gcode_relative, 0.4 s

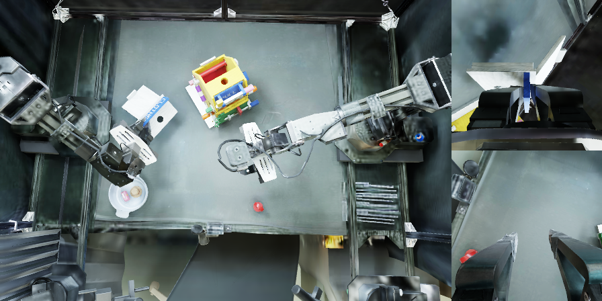R -137 -44 205, -21 57 -79, 93 36 1, 30. L -5 231 130, 82 0 -58, 49 53 69, 7. Camera -267 -11 1064, 19 0 -98, 2 -100 1

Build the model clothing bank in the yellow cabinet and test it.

T1 G91 G1 X-9.8 Y15.7 Z-18.8 A0.1 B0.1 C1.2 S30.5
T2 G91 G1 X-69.6 Y-61.6 Z-6.0 A-13.4 B2.7 C-11.5 S0.0
